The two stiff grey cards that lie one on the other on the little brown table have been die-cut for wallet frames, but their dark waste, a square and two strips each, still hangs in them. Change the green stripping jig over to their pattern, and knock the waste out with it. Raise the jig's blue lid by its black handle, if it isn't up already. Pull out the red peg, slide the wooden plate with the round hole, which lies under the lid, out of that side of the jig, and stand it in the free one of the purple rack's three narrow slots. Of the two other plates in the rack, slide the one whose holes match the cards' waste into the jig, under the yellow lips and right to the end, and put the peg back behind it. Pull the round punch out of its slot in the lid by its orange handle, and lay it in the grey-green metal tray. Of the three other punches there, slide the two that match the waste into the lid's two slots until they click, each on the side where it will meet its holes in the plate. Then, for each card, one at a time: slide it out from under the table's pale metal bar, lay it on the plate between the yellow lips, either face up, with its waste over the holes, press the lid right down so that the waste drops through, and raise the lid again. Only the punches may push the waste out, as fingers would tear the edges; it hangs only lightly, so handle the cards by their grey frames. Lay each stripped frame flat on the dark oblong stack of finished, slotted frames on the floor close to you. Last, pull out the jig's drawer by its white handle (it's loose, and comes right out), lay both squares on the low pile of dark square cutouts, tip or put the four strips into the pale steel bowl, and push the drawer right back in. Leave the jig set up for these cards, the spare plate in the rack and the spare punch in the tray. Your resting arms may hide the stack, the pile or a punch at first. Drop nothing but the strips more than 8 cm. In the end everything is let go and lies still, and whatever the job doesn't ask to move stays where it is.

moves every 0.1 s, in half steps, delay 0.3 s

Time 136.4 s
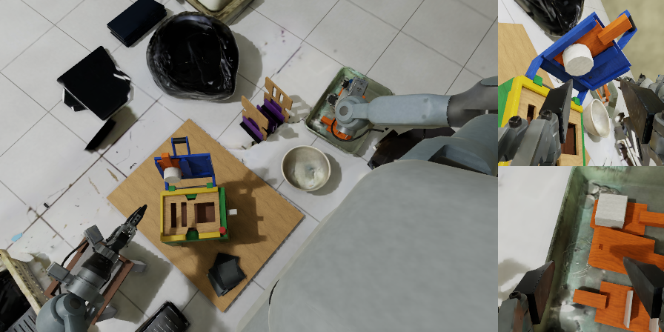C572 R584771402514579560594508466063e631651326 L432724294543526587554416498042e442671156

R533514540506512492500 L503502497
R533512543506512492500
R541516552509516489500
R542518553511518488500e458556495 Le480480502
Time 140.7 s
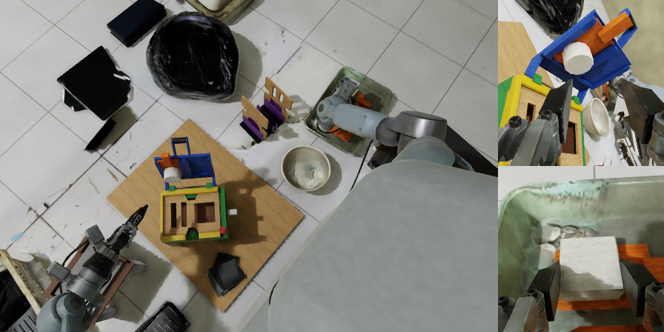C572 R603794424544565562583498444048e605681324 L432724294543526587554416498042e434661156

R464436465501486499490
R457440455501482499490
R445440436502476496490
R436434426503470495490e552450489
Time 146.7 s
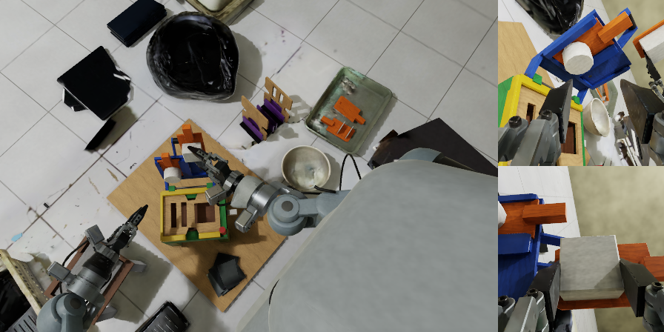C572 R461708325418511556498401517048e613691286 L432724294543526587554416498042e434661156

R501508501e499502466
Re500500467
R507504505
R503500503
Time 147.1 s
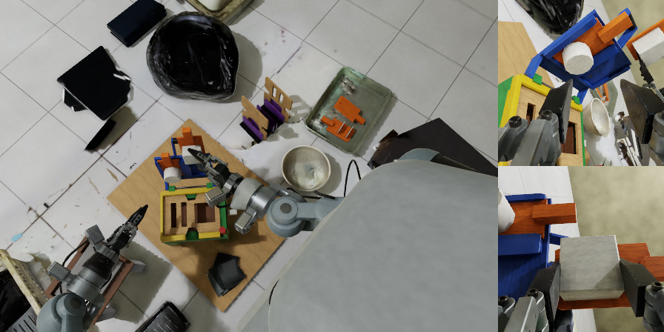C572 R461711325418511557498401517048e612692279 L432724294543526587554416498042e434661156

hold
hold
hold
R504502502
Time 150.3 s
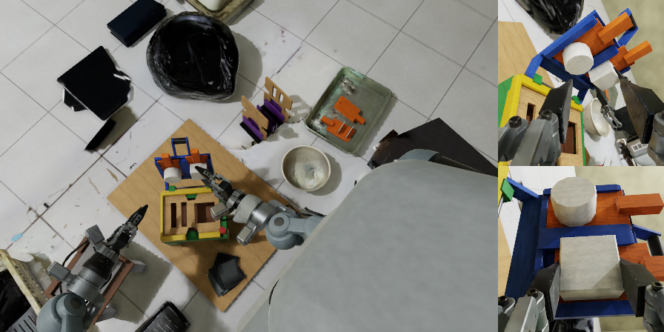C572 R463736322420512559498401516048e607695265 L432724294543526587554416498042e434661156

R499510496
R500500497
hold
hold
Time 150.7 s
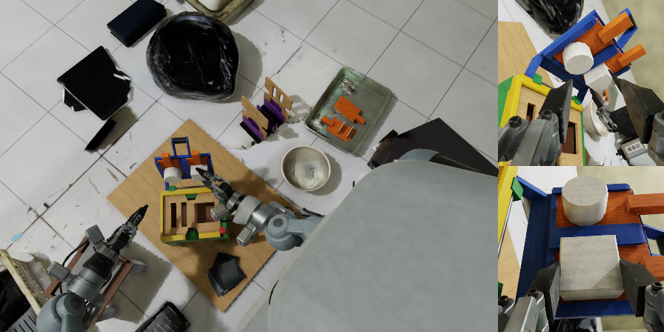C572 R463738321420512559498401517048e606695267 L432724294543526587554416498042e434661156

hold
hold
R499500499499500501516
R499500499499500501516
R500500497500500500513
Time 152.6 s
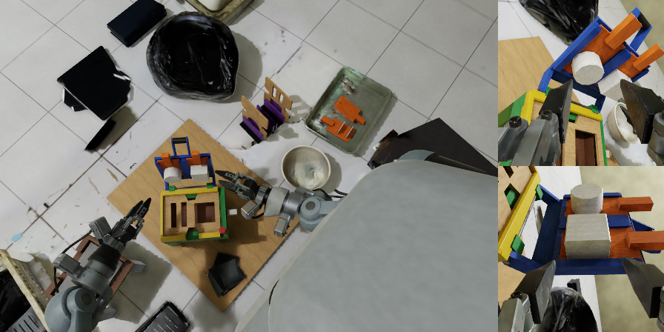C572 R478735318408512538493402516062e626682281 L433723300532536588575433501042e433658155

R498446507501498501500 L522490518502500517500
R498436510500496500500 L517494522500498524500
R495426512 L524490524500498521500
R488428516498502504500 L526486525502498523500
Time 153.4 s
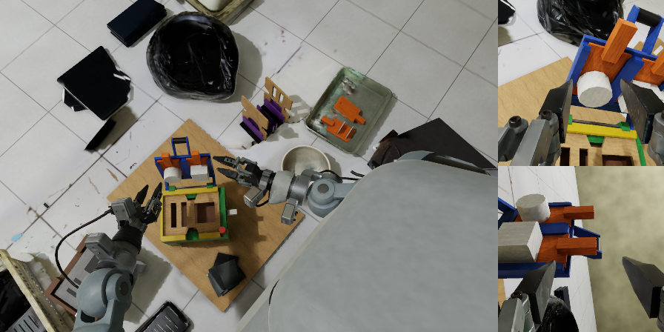C572 R477712321407513535493402518062e632675287 L438720309511546588594467506042e433660156

R460442525495510507500 L521488524500500521500
R474460513498504504500e478520506 L519492515501500510500
R479468513500506506500 L514494512501500510500e508518509
R478476512498506504500 L509496510501500513500
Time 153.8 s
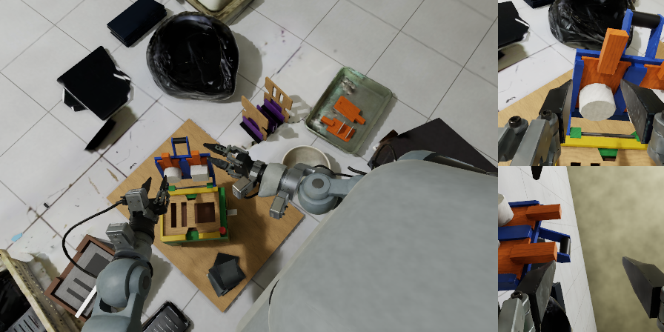C572 R471701326409511541498402521062e628679286 L441718314501547588599484507042e434663159

R477472510498506504500 L512494513501498510500
R482474510 L508496509500498508500
R485480508499504501500 L512498508500500506500
R488484508e482516483 L508498506501500504500
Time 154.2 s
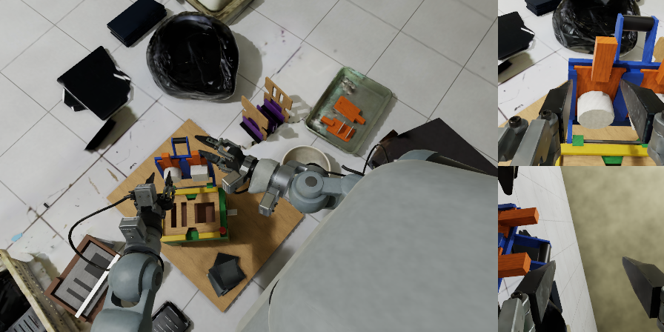C572 R467696328411509545501402522062e624684285 L441717316496547588599493508042e434666161

R488484505498502504500e484516479 L507496507501500504500
R491484511 L505498506500500506500
R490486509500504503500 L508498506
R490486509 L508498506501500504500
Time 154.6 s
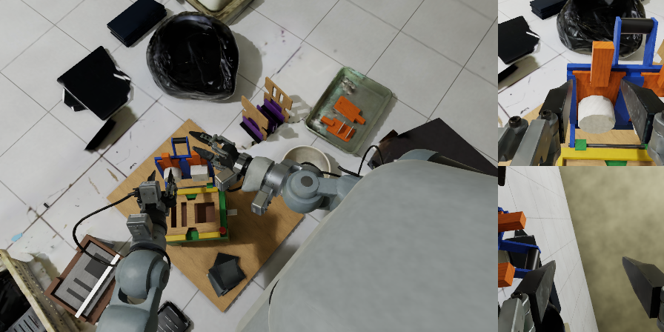C572 R464693329412509546502403523062e620687283 L442717317494546588600496509042e435667162

R493492504 L504498504
R497496503e495504488 L505498503
Re496504487 L504498502
hold
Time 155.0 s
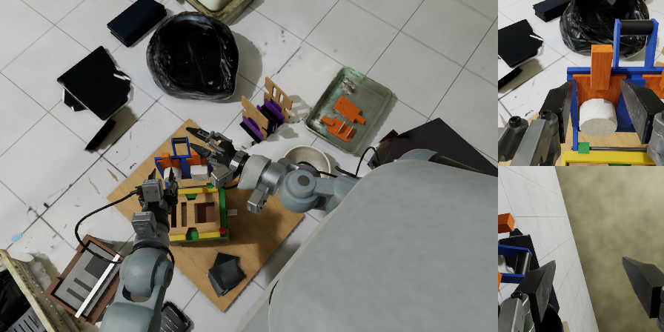C572 R463691330413508548504403524062e618688282 L443716318492546588600500509042e435668163

hold
hold
hold
hold
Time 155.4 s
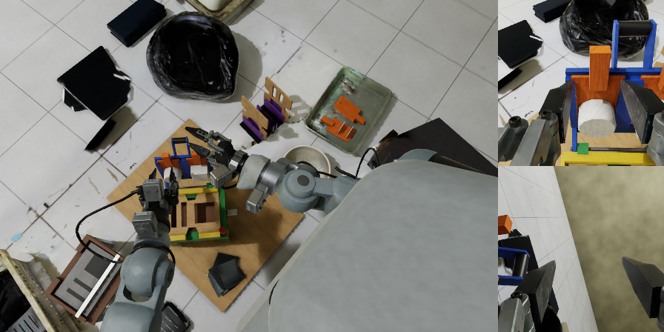C572 R463691331413508548504403523062e618689281 L444716319492546589600500509042e435669164

hold
L501508513
L500512521
L497514524
L495512518
L498510515499502499500
L498508513
L496506514
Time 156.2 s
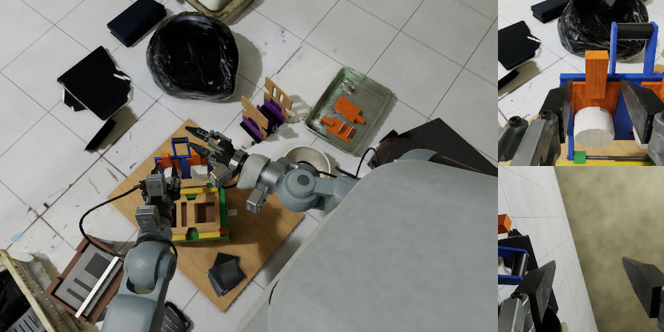C572 R463691331413508548504403523062e618689281 L444718323492546589600499509042e435671167

L498508513
L499508511
L498506507500500500460
L500504503500500500460
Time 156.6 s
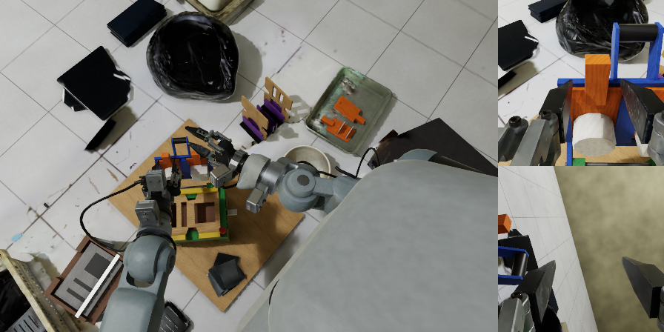C572 R463691331413508548504403523062e618689281 L444720326494546588600499508042e435672170

L497502500500500500471
L499500501500500500482
L499500501500500500482
L499500501500500500482
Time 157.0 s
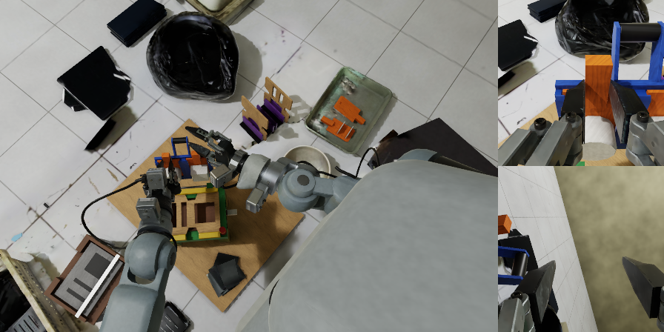C572 R463691331413508548504403523062e618689281 L444720326493546588600499508019e435673171

L499486501
L498472504
L499440511
L498412518
L497398521
L499402520
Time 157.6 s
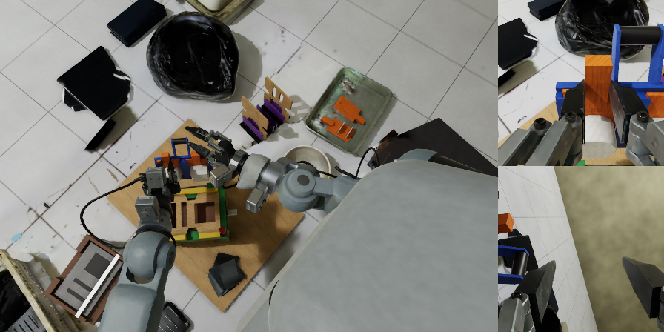C572 R463691331413508548504403523062e618689281 L444717327493548587600499508020e434672172

L499402520
L498402518e467468527
L502414520503500503490e464464532
L502430520501500507490
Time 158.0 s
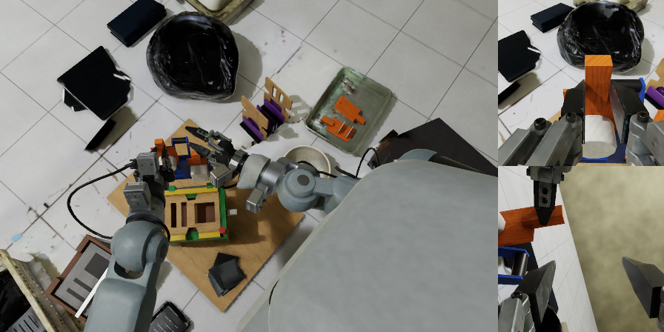C572 R463691331413508548504403523062e618689281 L444699330494548588600498508020e431670176

L520446531498498507490
L526450541495494507490
L530456543497494505490e480484580
L522468534500496506490e477472564
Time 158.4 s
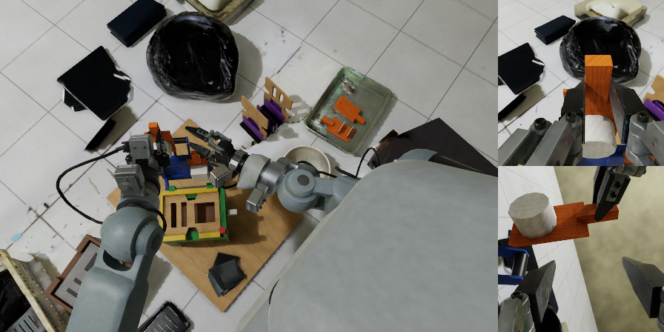C572 R463691331413508548504403523062e618689281 L444685334491548587599502510019e426666185

L516482524498498504490
L509488519498498504490
L508488517498496504490e485472535
L508492512e479462530
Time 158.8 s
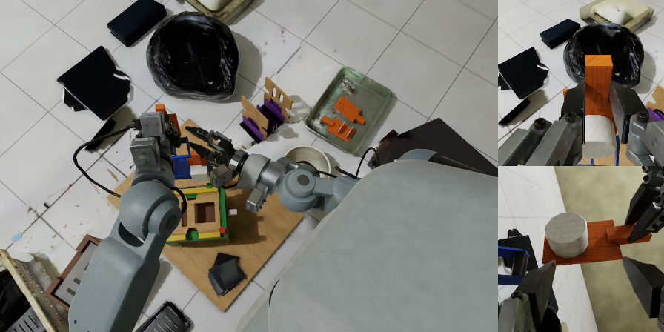C572 R463691331413508548504403523062e618689281 L450679341486550586599505513019e423664198

L505488512498498504490
L504492510
L508492512e484466525
L504494510499498501490e478452523
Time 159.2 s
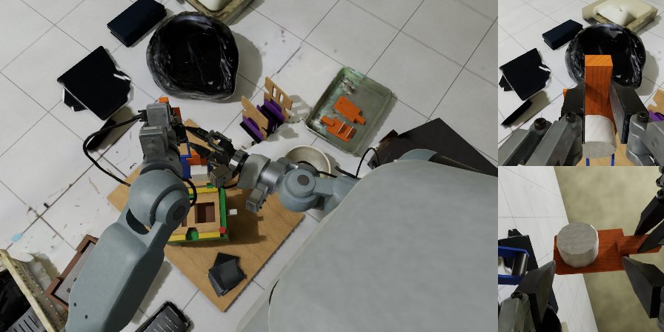C572 R463691331413508548504403523062e618689281 L451677344483551584599507515019e421659204

L497494505
L498496504
hold
hold
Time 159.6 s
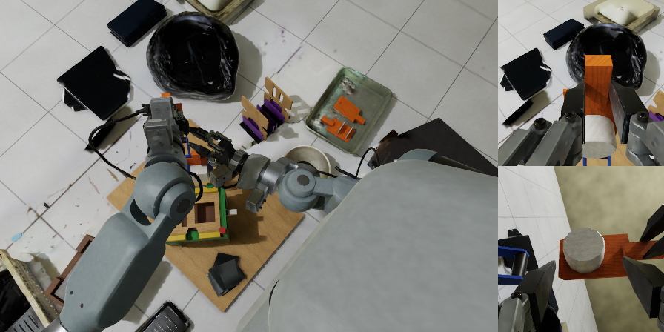C572 R463691331413508548504403523062e617689281 L453675346482551584598508516019e419655208

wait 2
R481504512503502500500
R465506524
R466504522503500500500
R472500517
R474502513e469518498
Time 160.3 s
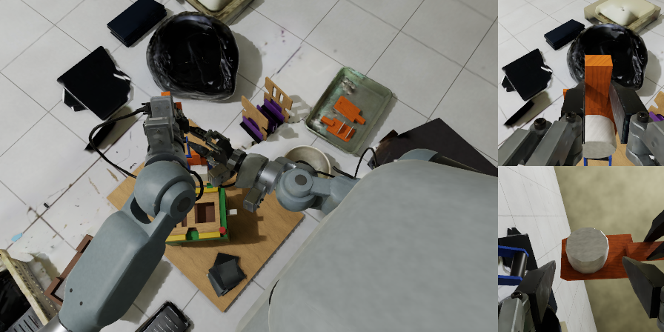C572 R460692333413508549504403522062e615691281 L452675346482551584598508516019e419654209

R475500511e472516496
R482500513
R485498511
R485498508
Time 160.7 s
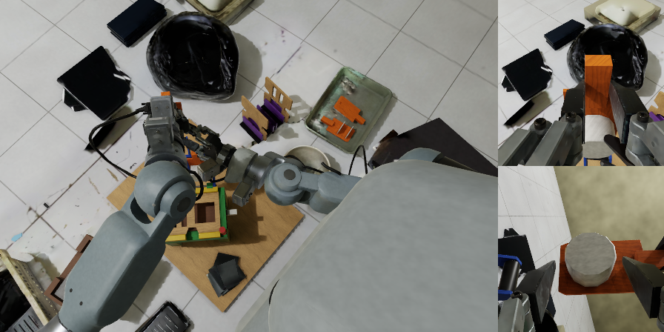C572 R454693336413507548504403522062e609694282 L452675346482551584598508516019e419654209

R485498508
R484498506
R487498504
R493498501501500501460
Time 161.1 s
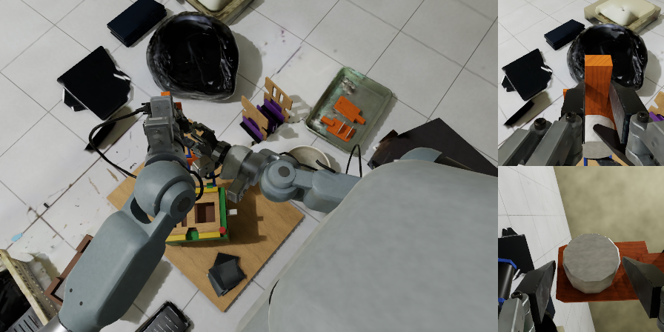C572 R452693338413507549504402522062e606696283 L452675346482551584598508516019e419654209

R496498498501500501460
R496498498500500500460
R496500498500500500460
R497498497500500500460
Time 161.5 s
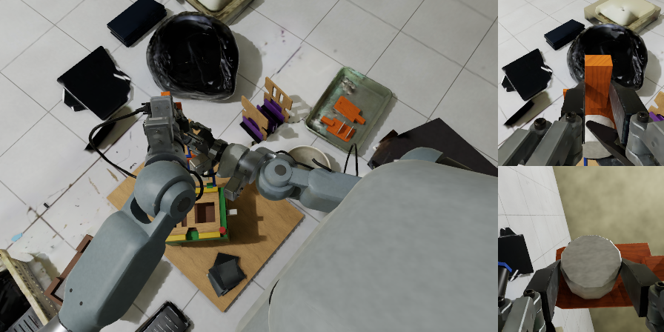C572 R451693339413507549505402521048e604697283 L452675346482551584598508516019e419654209

R499500499500498500460
hold
hold
hold
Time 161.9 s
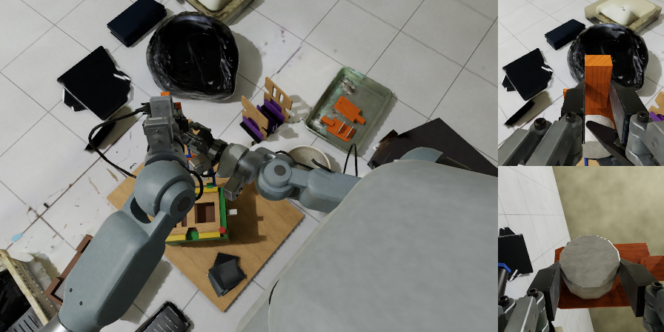C572 R450693339413507549504402521048e604697283 L452676346482551584598508516019e419654209

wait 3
L501500499500500500524
L501500499500500500524
L501500499500500500519e489474499
L497502500500500500505e489474499
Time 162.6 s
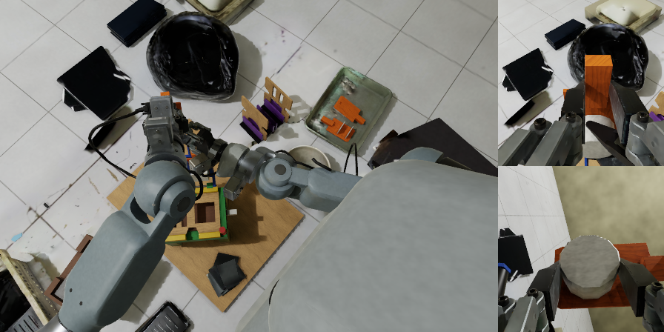C572 R450693339413507549504402521048e604697284 L452675346482551584598508516022e418653209

L493502498
L496506498
L496504498
L496504498
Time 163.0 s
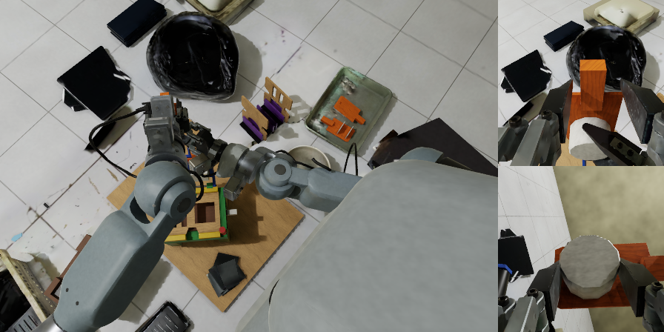C572 R450693338413507548504402521048e604697284 L453675346483551584598508516041e417651209

L496504498
L496504498
L496504498
L497504500
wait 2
L504486475
L510470451
L515456441e479454465
L517454441e478442463
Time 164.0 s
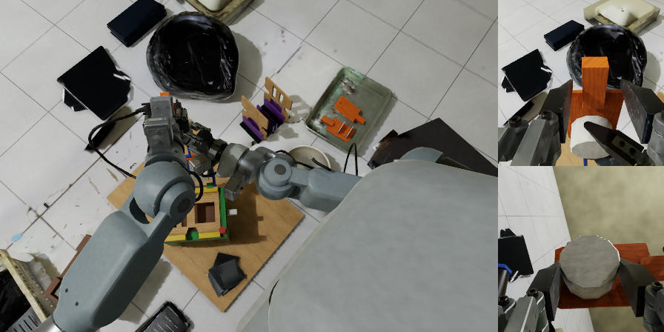C572 R450693339413507548504402521048e604697284 L453675344482552584598508516041e416649207

R523508514495510507490 L509472465
R549516528492518512490 L506490489
R562534533488520511490 Le490462504
R562536536488520511490 Le487452504
